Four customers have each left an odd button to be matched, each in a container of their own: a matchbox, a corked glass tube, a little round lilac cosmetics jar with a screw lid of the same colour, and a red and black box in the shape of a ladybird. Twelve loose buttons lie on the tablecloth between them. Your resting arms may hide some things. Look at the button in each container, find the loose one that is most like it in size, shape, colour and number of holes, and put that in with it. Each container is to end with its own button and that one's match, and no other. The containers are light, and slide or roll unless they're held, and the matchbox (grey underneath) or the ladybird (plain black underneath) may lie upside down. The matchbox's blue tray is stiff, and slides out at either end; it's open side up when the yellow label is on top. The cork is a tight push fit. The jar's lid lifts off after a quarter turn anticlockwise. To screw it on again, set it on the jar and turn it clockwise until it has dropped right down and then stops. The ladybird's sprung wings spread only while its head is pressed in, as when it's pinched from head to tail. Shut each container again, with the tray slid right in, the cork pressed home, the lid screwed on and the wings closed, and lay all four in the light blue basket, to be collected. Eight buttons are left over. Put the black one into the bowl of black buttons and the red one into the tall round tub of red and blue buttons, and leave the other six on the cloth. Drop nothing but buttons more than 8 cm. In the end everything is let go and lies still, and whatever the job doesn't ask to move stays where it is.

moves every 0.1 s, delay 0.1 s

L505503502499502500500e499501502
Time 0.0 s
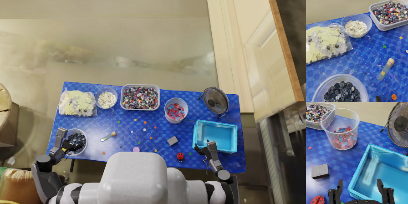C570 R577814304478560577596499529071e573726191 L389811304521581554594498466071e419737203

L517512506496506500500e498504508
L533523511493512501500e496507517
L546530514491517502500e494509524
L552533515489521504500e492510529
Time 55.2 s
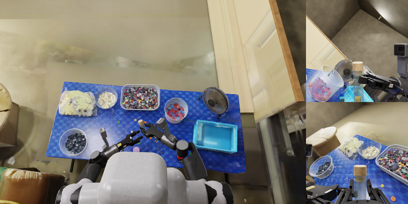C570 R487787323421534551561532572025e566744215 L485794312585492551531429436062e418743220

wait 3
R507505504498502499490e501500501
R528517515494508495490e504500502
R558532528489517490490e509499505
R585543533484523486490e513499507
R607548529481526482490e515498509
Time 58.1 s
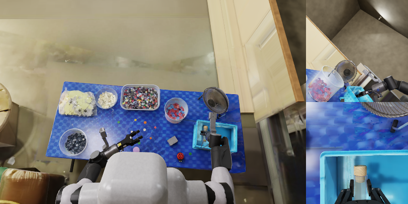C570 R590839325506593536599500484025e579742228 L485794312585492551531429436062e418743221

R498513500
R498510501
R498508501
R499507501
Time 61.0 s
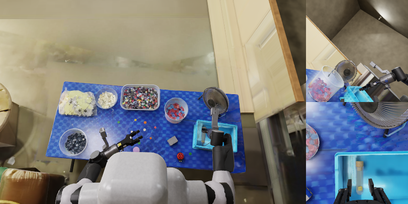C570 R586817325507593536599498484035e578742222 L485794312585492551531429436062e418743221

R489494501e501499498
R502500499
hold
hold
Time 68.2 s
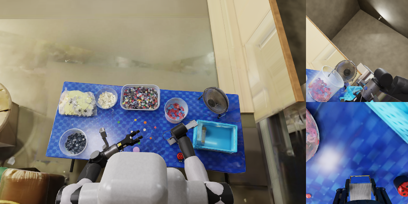C570 R540842314500600502551501414042e558749240 L485794312585492551531429436062e418743221

hold
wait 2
R497495506501498502490e503500501
R487482522507492508490e511498503
R472461542515484516490e521496505
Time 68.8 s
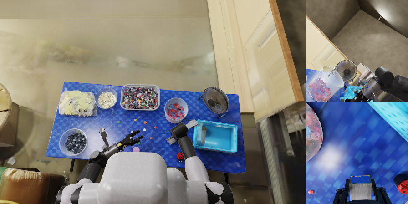C570 R537839317494600505555507417042e561748241 L485794312585492551531429436062e418743221

R457439550520477522490e529494507
R445420543523472525490e534491508
R438406524523468526490e536489508
R438403499520466526490e535487508
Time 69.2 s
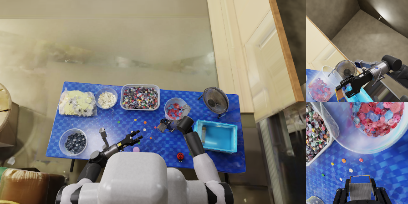C570 R513808333452585523570553452042e572745243 L485794312585492551531429436062e418743221

R446410480517468523490e531487507
R461429472512474517490e524489505
R478457477507484510490e515493503
R493484491503494503490e506497501
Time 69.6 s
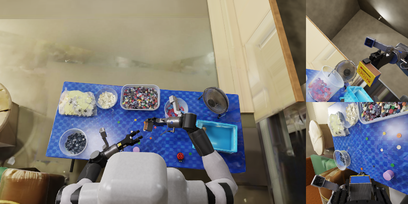C570 R496778325425564513563577489042e582741245 L485794312585492551531429436062e418743221

R499497497
hold
hold
hold
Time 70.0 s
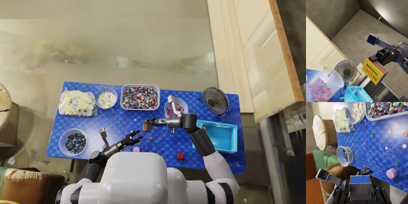C570 R495777324424564513563577491042e583741245 L485794312585492551531429436062e418743220

hold
L500500500498500498500e501500499
L502499500492498493500e503500498
L505498499485497486500e506501495
L509497496480497480500e509501492
L511495495476497475500e512501490
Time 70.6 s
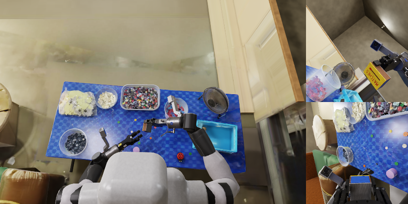C570 R495777324424564513563577491042e583741245 L486793313581487557519414453062e420743219

L512493492474498471500e513500489
L511489491474498468500e513500488
L510486491475499467500e513499488
L508484491478500467500e514499489
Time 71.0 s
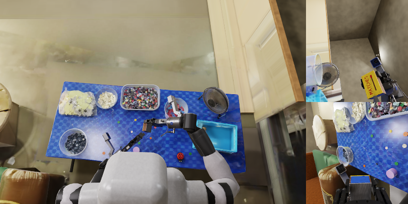C570 R495777324424564513563577491042e583741245 L489789311572477566482403485062e424744215

L505483493482500468500e513499490
L503484494486500472500e511499492
L501488495490500479500e508499494
L500493496494500488500e505499495
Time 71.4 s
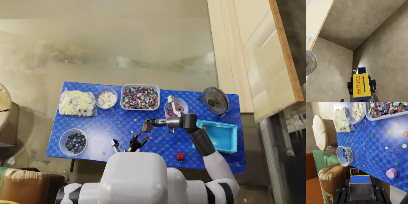C570 R495777324424564513563577491042e583741245 L490781309558465573440421509062e428743212

L501497498498500495500e503500498
hold
hold
hold
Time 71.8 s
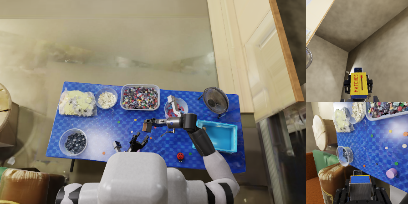C570 R495777324424564513563577491042e583741245 L490780308556464574437423510062e429743211

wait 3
L503497504
L505494508
L503494508
L502495506
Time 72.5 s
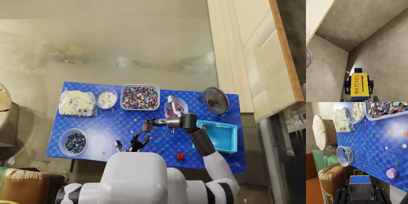C570 R495777324424564513563577491042e583741245 L492779310556463574437423511062e430743211

L503497505
L503497505
L502497505
L502497505
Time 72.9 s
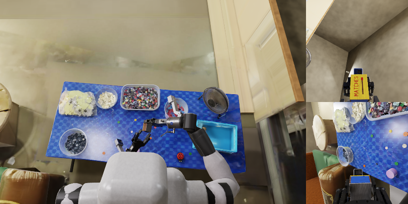C570 R495777324424564513563577491042e583741245 L493778312557463574436424511062e431744212

L502497505
L502497505e496501504
L502498505e495501504
L503498503
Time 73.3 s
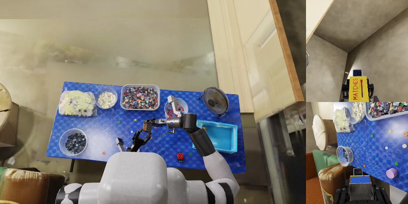C570 R495777324424564513563577491042e583741245 L494777313556463574436424510062e431744212

L502498503
L502498504
L502498504
L502498505
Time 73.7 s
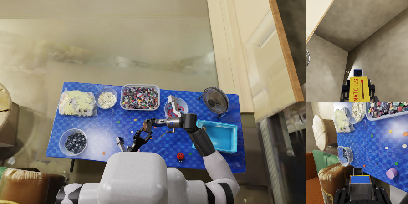C570 R495777324424564513563577491042e583741245 L495777314556463574436424511062e431744213

L502498505
L501499503
hold
Le495500502
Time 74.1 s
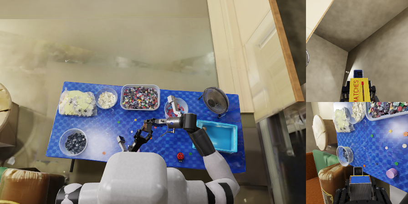C570 R495777324424564513563577491042e583741245 L496776315556463574436424511062e431744214

Le495500502
hold
hold
hold
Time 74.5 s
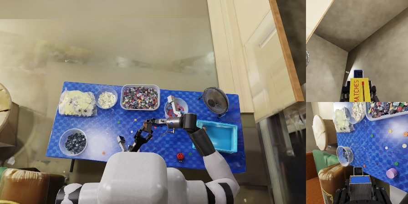C570 R495777324424564513563577491042e583741245 L496776315556463574436424511062e430744214

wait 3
L500499500500500500460
L500499500500500500460
L500500500500500500460
L500501500500500500460
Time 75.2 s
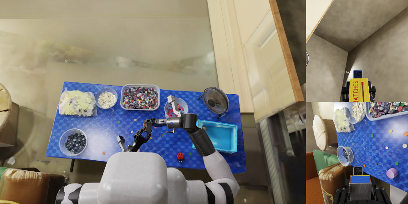C570 R495777324424564513563577491042e583741245 L496776316556463574436424510042e430744214

L500501500500500500460
L500500500500500500460
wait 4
R500500500500500500530
R500500500500500500530
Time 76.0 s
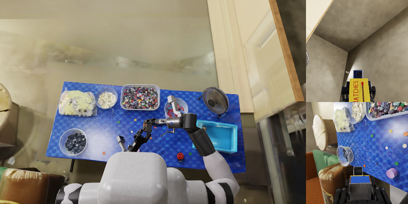C570 R495777324424564513563577491044e583741245 L496776316556463574436424510042e430744214

R500500500500500500525
R500500500500500500507
hold
hold
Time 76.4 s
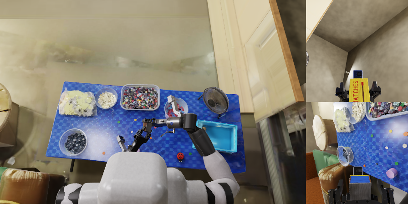C570 R495777324424564513563577491070e584740245 L496776316556463574436424510042e430744214

hold
R512490499
R525479497
R520485499
R508497500e511493501
Re506496502
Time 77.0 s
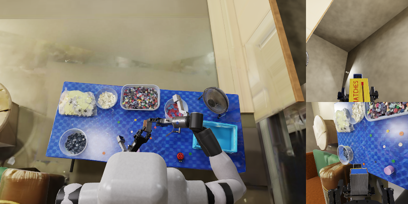C570 R502772323424564512564577491070e589738244 L496776316556463574436424510042e430744214

hold
hold
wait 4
L500502500500500502490e499500500
L502507500501500506490e499500501
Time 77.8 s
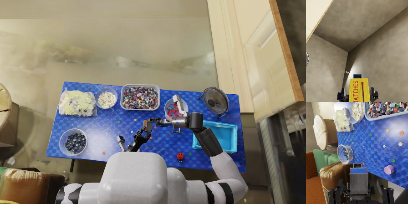C570 R502772323424564512564577491070e590737244 L496776316556463574437423510042e430744214

L504514500503500511490e499501504
L505521501504500516490e499502506
L504526502506499520490e498502508
L503530502508499524490e497502509
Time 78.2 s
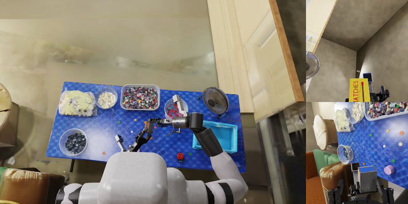C570 R502772323424564512563577491070e590737244 L498784315564473572456410505042e429745216

L502532502511500527490e497503511
L500533502513501529490e497503512
L497532503516501530490e497503513
L496531502519501530490e497503514
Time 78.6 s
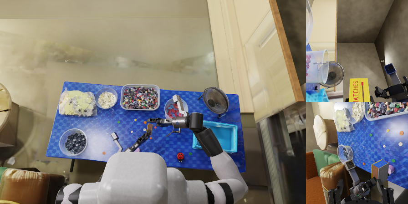C570 R502772323424564512563577491070e590737244 L499797316572487568492401489042e428746219

L495527501521503530490e497502514
L495523500523505530490e496502514
L494519500525506528490e496502514
L496516497525507526490e497501514
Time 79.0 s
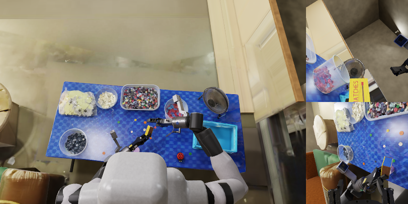C570 R502772323424564512563577491070e590737244 L498808315579498562533417456042e427746225

L497513494526509523490e497501514
L499511490526511521490e497501514
L500509488524512518490e496500513
L500507486522512515490e496500512
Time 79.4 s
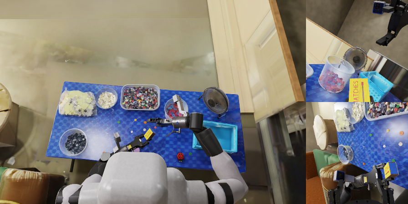C570 R502772323424564512563577491070e590737244 L498813310588505548546459421042e426747231

L500506484521512513490e497500510
L500506483519512511490e497500509
L500505484515511508490e498500509
L499504487512509506490e498500507
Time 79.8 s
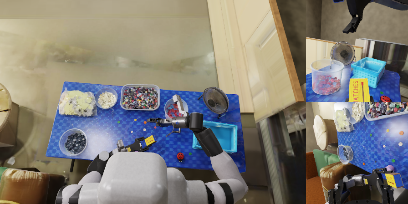C570 R502772323424564512563577491070e590737244 L498815303594508534534490407042e425747234

L499503489509507504490e498500505
L499502494505504503490e499500503
L500502498e499500501
hold
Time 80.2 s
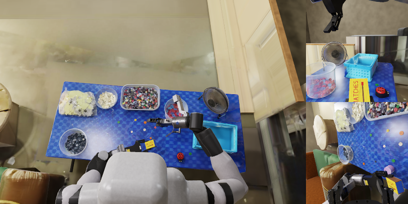C570 R502772323424564512563577491070e590737244 L498817300596509528528500404042e425747236

hold
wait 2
R501505497505494500500
R503510495509488500500
R503513493510486500500e506496503
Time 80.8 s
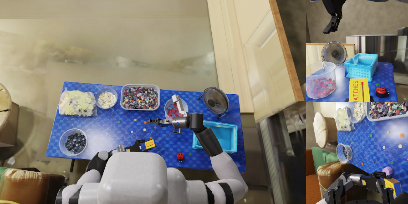C570 R502774322424564510564577503070e590736244 L498817300596509528528500404042e425747236

R503512493510487500500e510493504
R505513492510486499500
R504513493510486500500
R504513493510486501500e524478515
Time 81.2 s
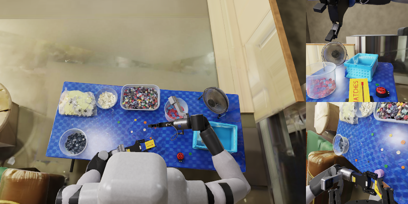C570 R503779319422562505561574528070e594733246 L498817300596509528528500404042e425747236

R505513493511487500500e529472519
R509515493511486498500
R507514493511486500500
R506514495511487501500
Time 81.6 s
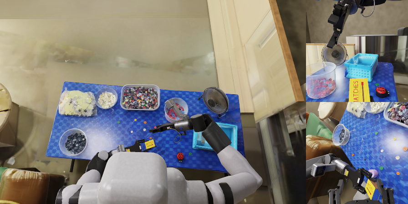C570 R504784316420560500551568552070e601726252 L498817300596509528528500404042e425747236

R506514494511487501500
R505513494511487502500
R505513494511487502500
R506514494511488501500
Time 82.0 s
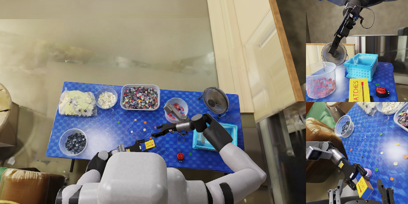C570 R506789314419558494537559572070e603723255 L498817300596509528528500404042e425747236

R506513494511488502500
R505513493511487503500
R505513494511488503500
R503513494511488503500
